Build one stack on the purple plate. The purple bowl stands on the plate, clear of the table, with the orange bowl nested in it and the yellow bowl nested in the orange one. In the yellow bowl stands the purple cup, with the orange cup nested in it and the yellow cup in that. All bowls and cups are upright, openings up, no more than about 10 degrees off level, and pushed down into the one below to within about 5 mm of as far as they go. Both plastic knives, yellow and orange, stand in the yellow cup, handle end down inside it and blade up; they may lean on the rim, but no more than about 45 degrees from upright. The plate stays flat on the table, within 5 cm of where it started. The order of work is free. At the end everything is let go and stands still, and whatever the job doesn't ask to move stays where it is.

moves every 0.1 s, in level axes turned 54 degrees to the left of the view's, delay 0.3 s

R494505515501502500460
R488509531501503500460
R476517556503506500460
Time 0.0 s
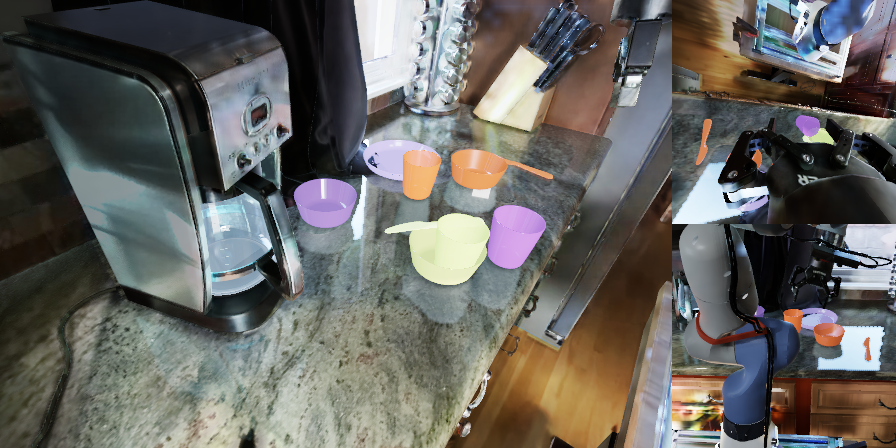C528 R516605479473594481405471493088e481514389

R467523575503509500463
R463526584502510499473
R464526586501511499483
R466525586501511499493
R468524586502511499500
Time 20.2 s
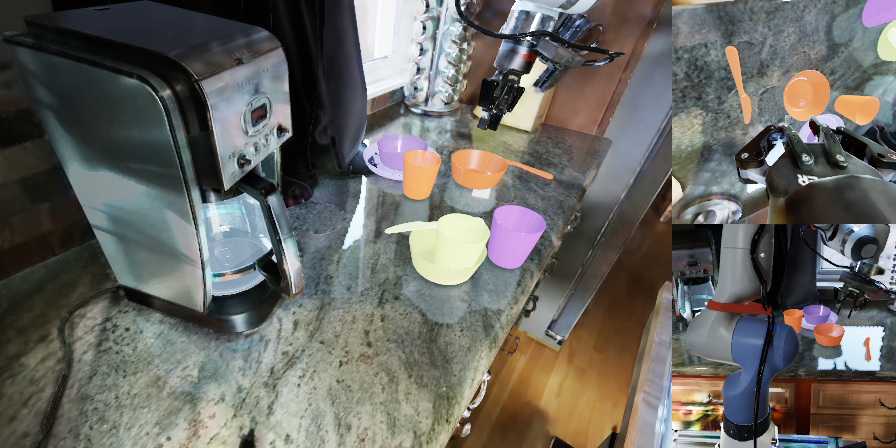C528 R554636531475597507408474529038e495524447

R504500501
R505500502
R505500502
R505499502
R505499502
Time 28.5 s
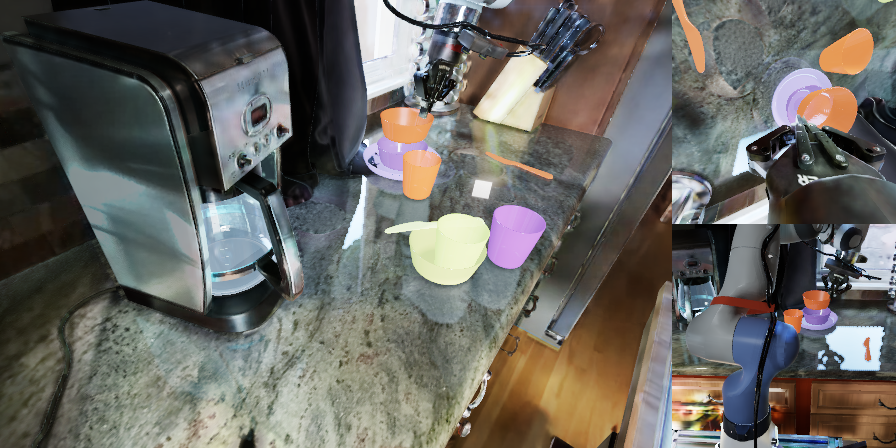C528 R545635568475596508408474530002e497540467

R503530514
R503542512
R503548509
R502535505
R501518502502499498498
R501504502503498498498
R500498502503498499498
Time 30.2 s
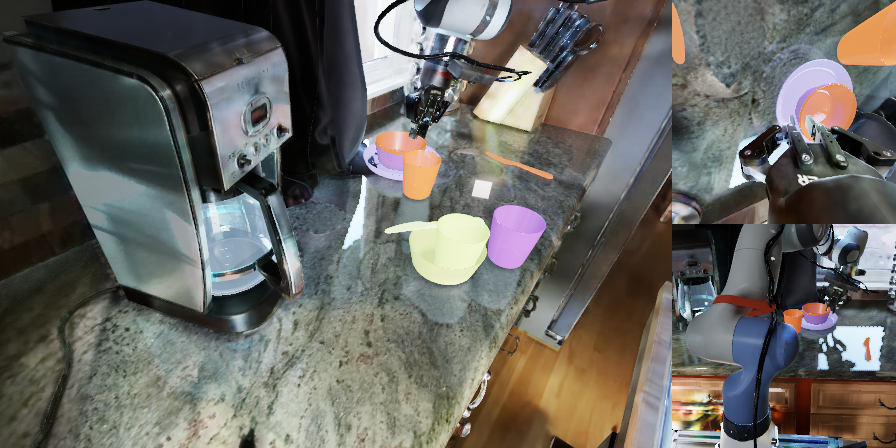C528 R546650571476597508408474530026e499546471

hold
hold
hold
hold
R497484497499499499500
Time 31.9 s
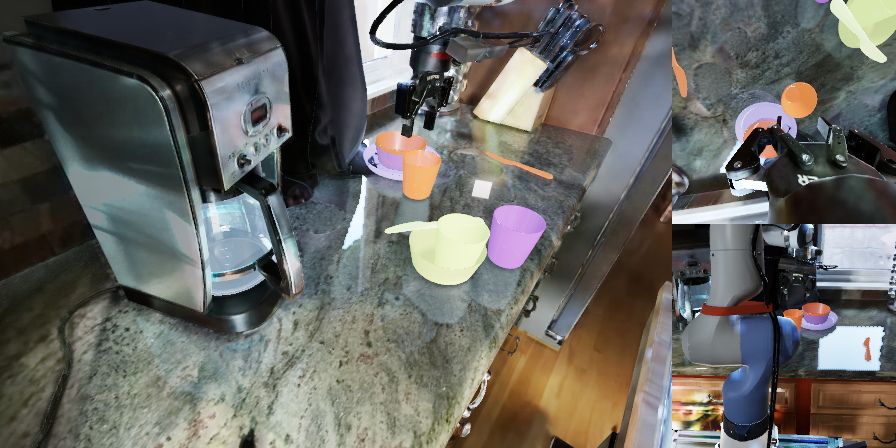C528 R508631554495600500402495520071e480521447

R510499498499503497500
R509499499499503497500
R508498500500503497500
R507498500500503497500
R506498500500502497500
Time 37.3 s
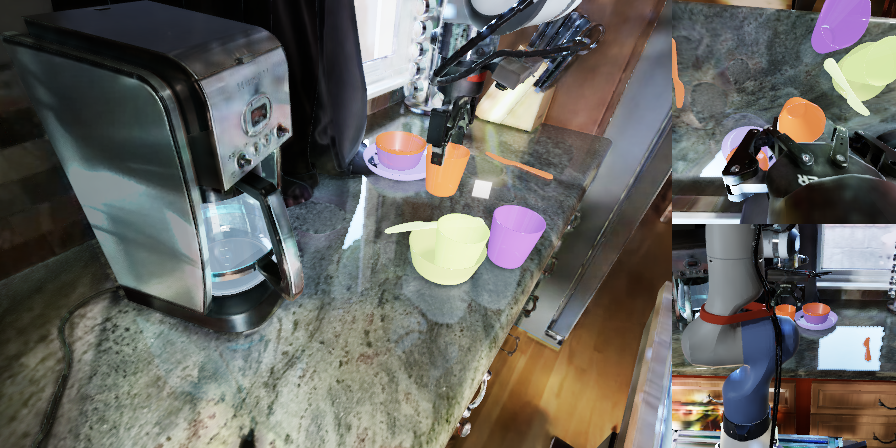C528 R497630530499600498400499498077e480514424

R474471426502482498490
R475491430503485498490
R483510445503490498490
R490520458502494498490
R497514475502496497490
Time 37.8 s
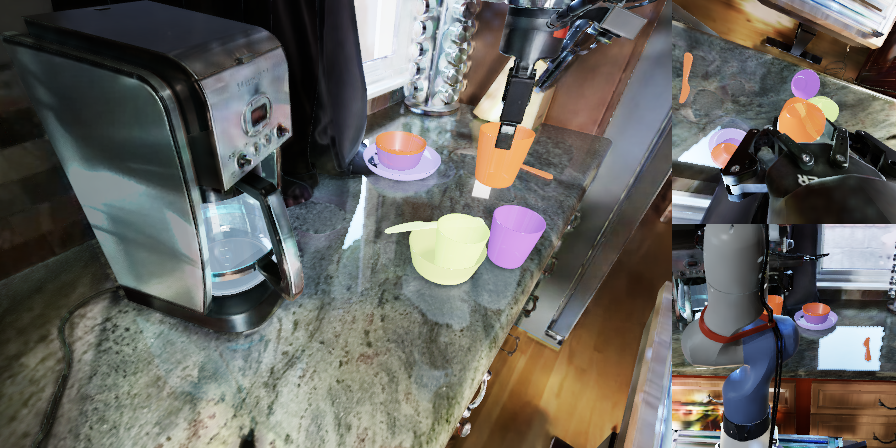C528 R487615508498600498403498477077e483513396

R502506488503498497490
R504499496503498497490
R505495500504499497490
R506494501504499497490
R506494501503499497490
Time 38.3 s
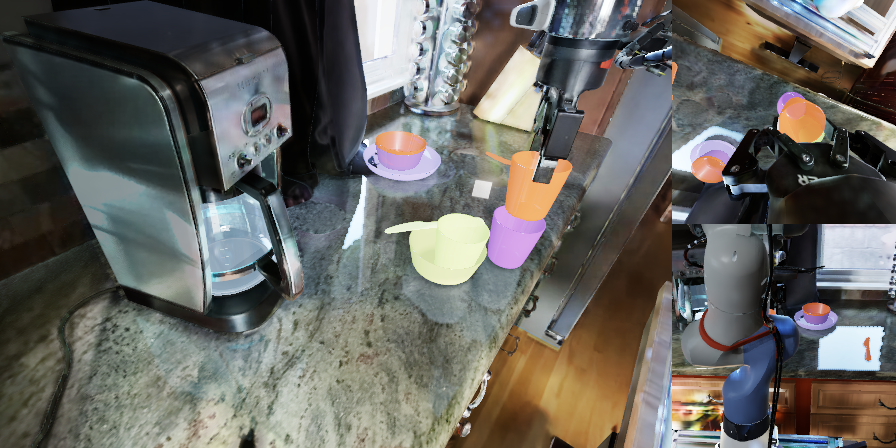C528 R482621495498600497404497471077e485516384

R504495499503500498490
R502497499
hold
hold
hold
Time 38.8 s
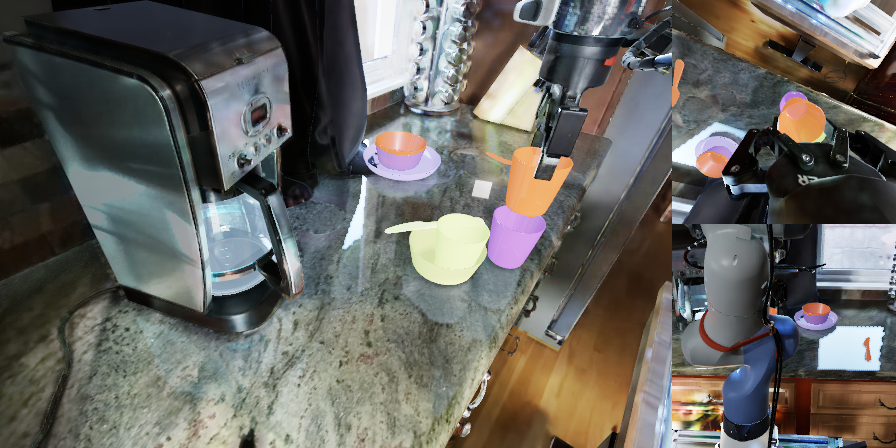C528 R483620496500600499405500469077e485516382

hold
hold
hold
hold
R500516506
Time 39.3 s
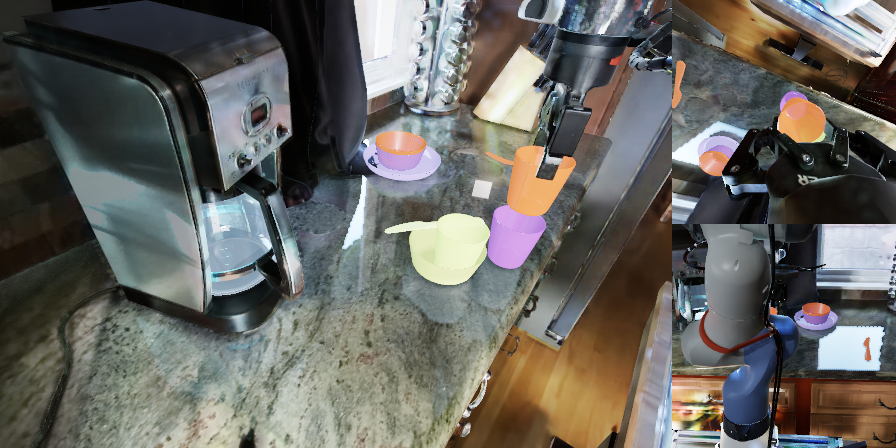C528 R483620495500600500404500470077e486517381

R499532510
R499549508
R500559505
R501554501
R501544498
R502528497
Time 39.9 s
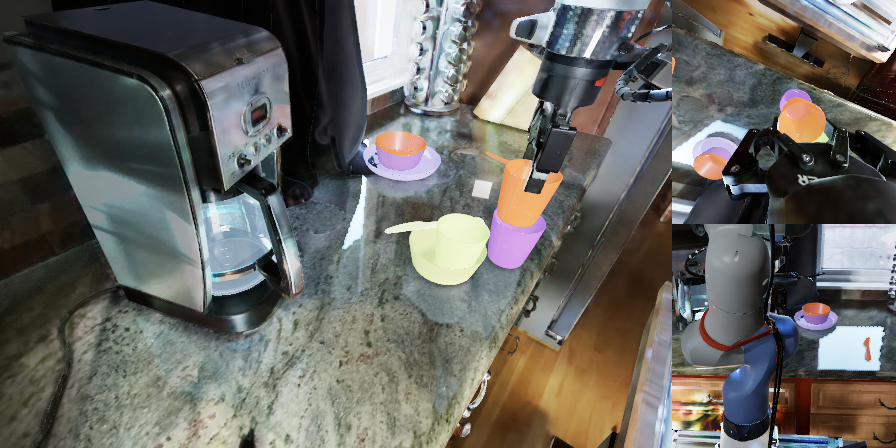C528 R482628497499600502404500471077e485516385

R502516497
R502508498
R502504498
R502503498
R501502498
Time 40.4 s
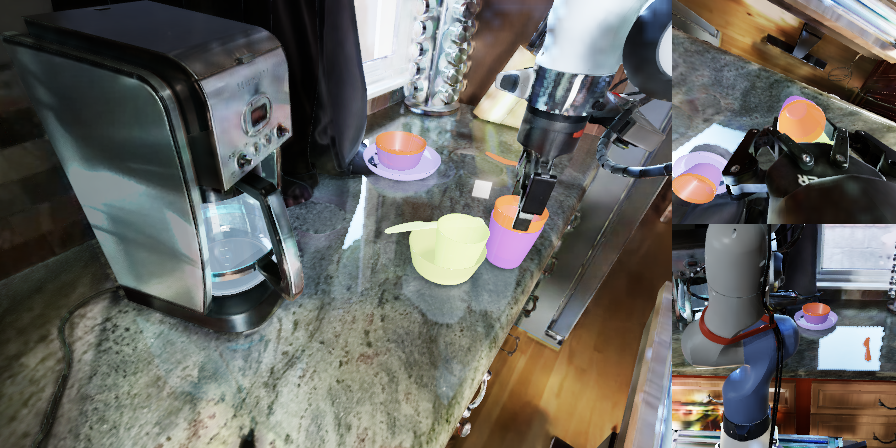C528 R482641496500600500404500471077e484513395

R501502498499499500514
R501502498499499500512
R501502498499500500512
R501502498499500500506
R502501499
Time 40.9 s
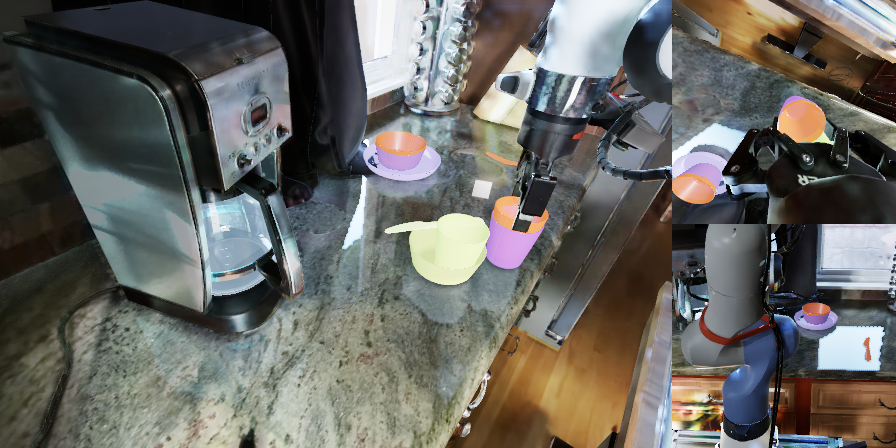C528 R482642496500600500404500471083e484513395

hold
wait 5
R501483498
R501467495
R493443504500503500500
R484425515501506500500
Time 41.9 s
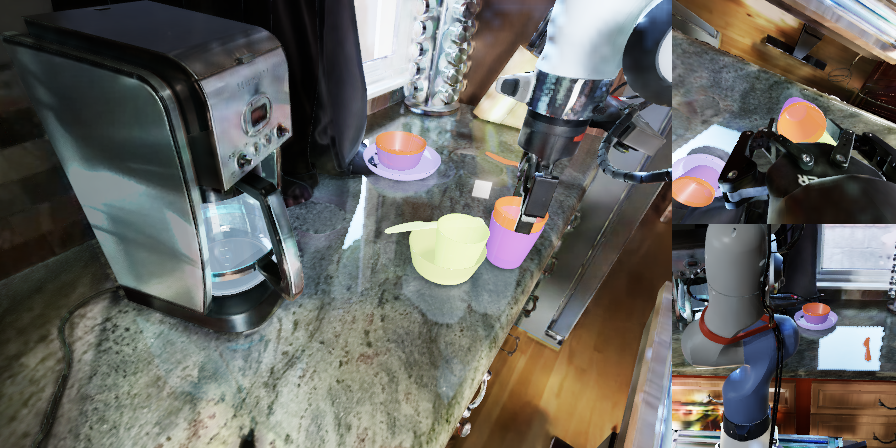C528 R482642496500600500404500471088e484513394

R468430535501513500500
R455443551501518501500
R449461556499520501500
R450474556496519501500
R459484547495516501500
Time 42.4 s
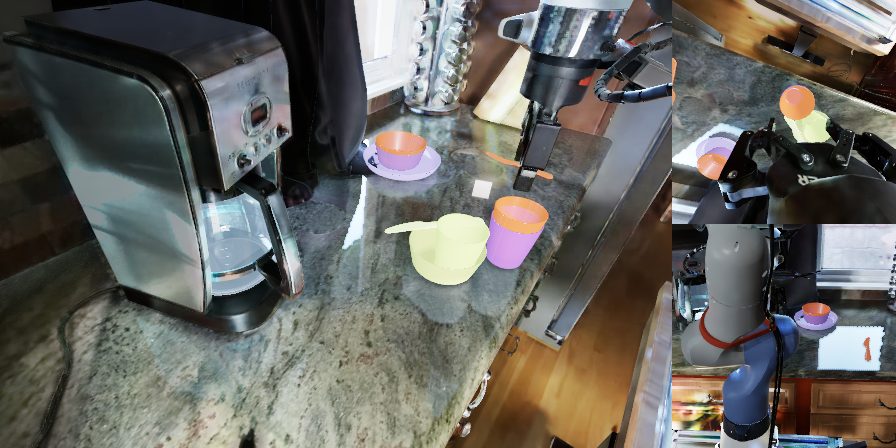C528 R480623502501600502403501477088e484514390

R466489538495513502500
R477494523496508502500
R484497511497505502500
R488497503497503502500
R488497498497503502500
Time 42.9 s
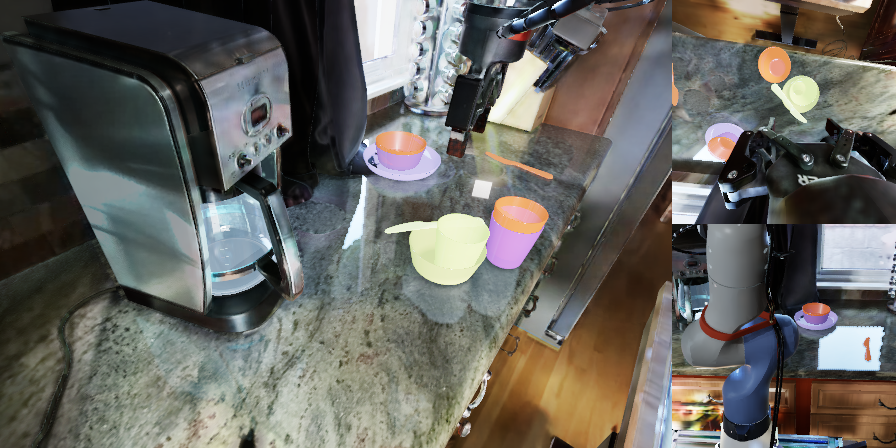C528 R467613520502600503400502496088e480512403

R488496497498502502500
R488497497498502503500
R488497497498502503500
R490497498498502502500
R493498499
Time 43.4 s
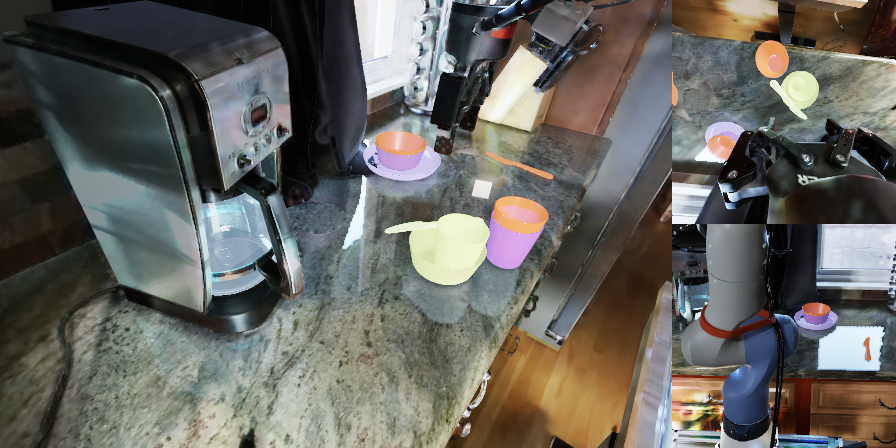C528 R467613522502600501400502498088e479511407

R496500500
hold
hold
hold
hold
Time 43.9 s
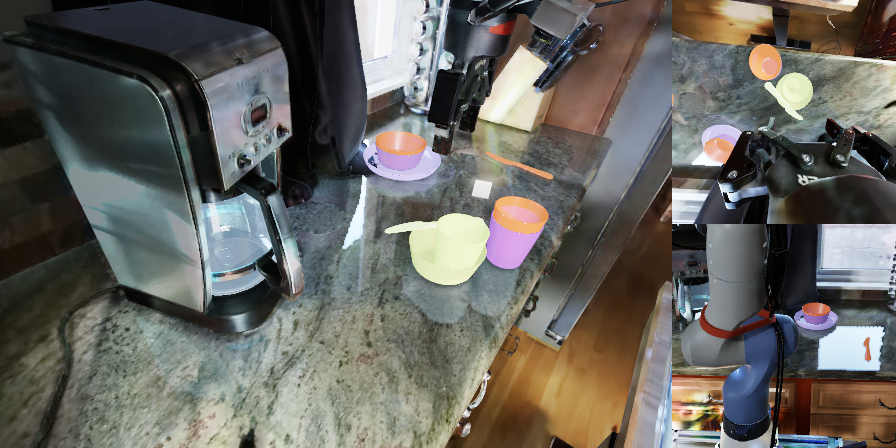C528 R464612522500600500400500499088e479511407

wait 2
R500514494501496500500
R498528487501492500500
R496550476501488500500
R495567468501486500500
R497571475502489500500
R499568484502493500500
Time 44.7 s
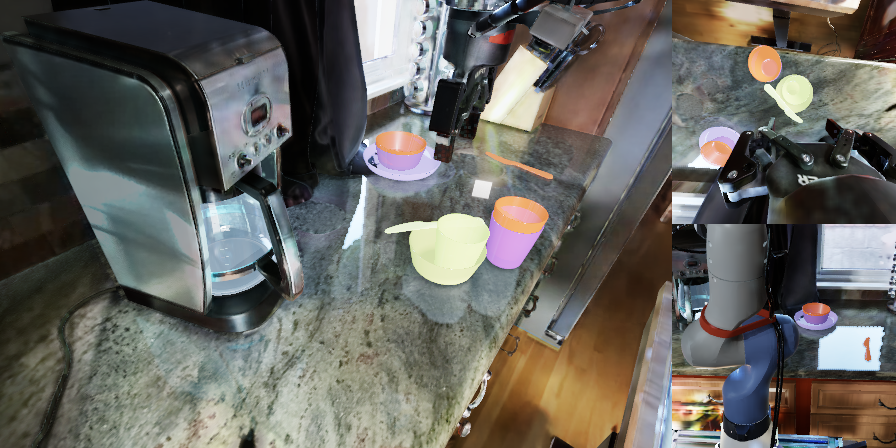C528 R463618519500600498400500496088e478511409

R501558492503496500500
R501551496503496500500
R502533496502496500500
R502518495502497500500
R502506497503497501500
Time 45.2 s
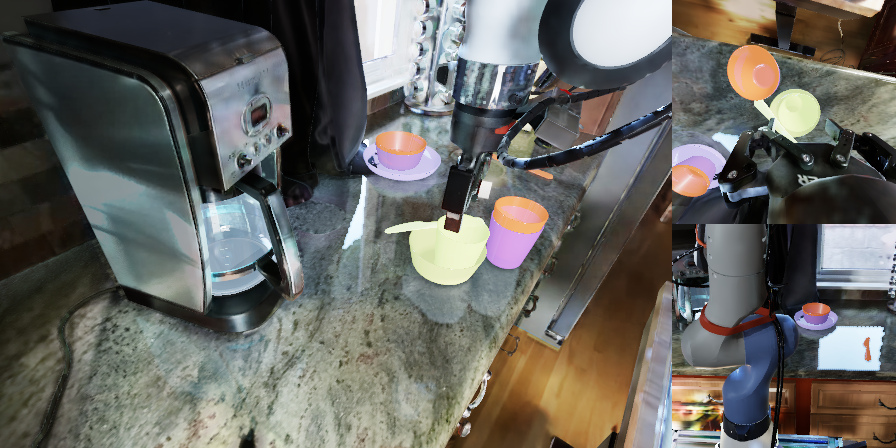C528 R462640512500600498400500490088e477511413

R502500498503497501500
R502499498503497501500
R502499498503497501500
R502499498503497501460
R502499498503497501460
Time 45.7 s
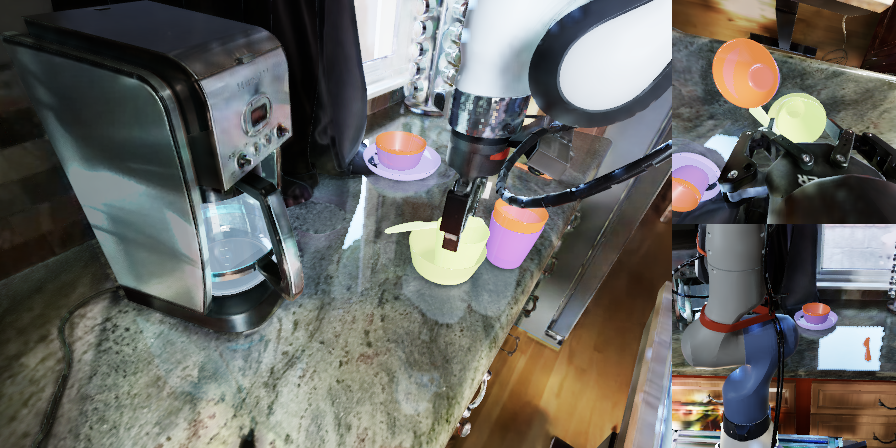C528 R462646512501600497400500490088e476512417

R502499497503497501460
R501499496502498500460
R501500497501499500460
R500500498500499500460
hold
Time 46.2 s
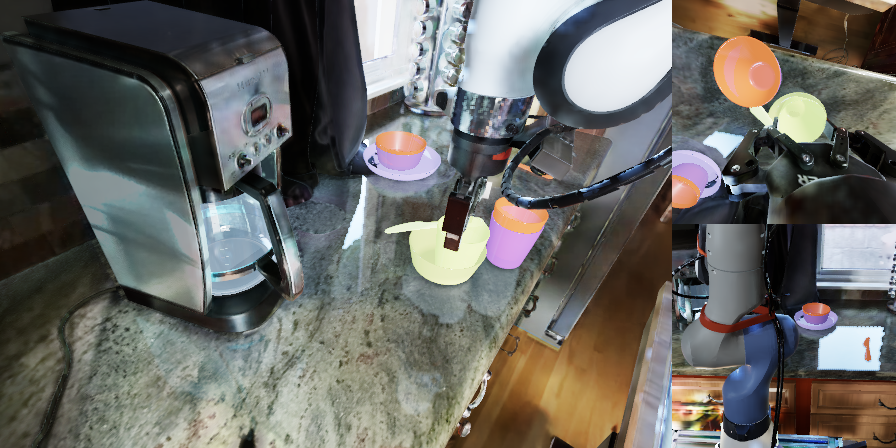C528 R462646512500600499401500488077e477512417

hold
hold
hold
hold
hold
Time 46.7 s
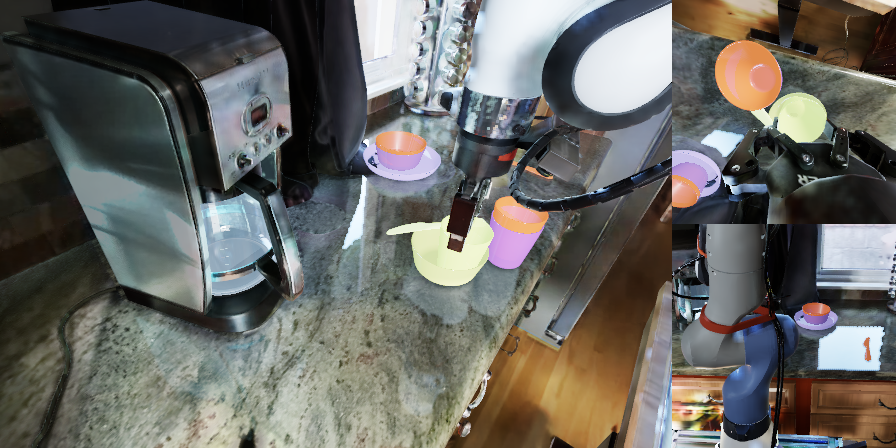C528 R462646511500600500401500487077e477512414

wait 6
R501483498
R501467495
R502439491
R502416487
R506403485
R509401484
R526414475
R543429467
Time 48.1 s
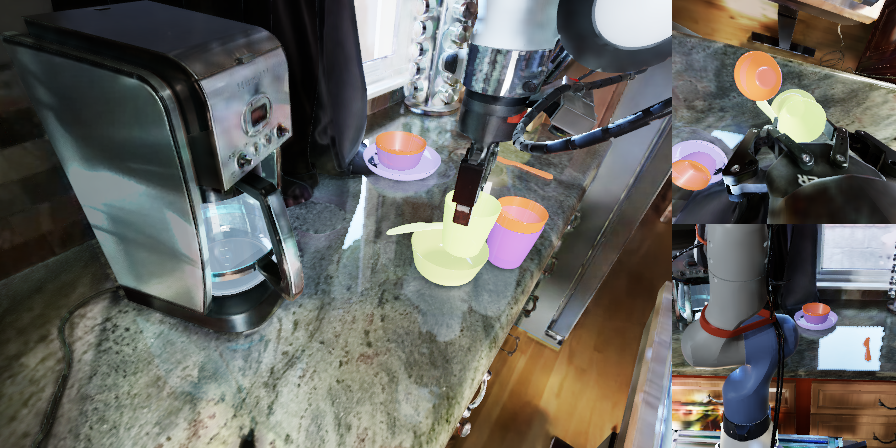C528 R462630511499600499401499487077e479512406

R555478466
R559519468
R545542472
R530547477
R514531485
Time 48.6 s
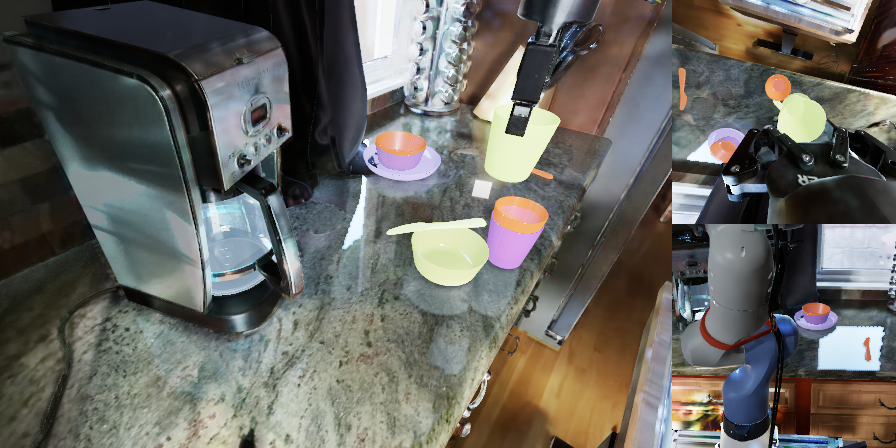C528 R473603503498600500401498487077e484515386

R506515490502499497490
R504504495502500498490
R505500497503500498490
R505499498502500498490
R505500497502500498490
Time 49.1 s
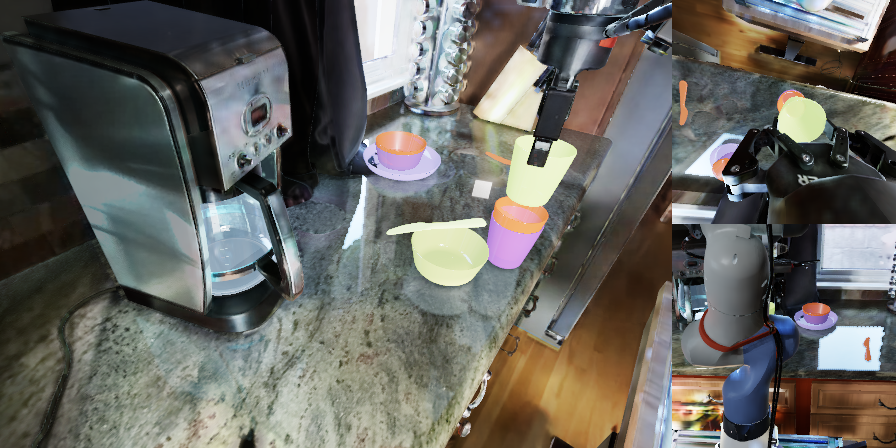C528 R481615497498600498401498488077e484516382

R505501497502500498490
R505501497
R503501498
hold
hold
